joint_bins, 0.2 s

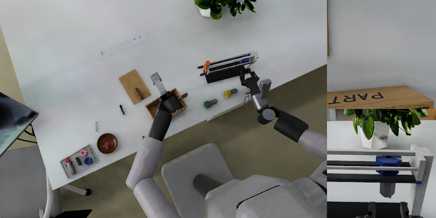R joints -7 54 -33 -89 50 -26 -30, 494 -401 86, 98 -16 -15, -16 -99 0, 33. L joints -57 13 69 -64 -133 35 67, 511 13 42, 16 -19 -97, 12 -97 21, 37. Camera 283 172 1120, 20 -9 -98, -41 -91 0

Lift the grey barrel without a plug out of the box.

128 128 128 128 128 128 128 121 128 126 129 133 131 129 124 131
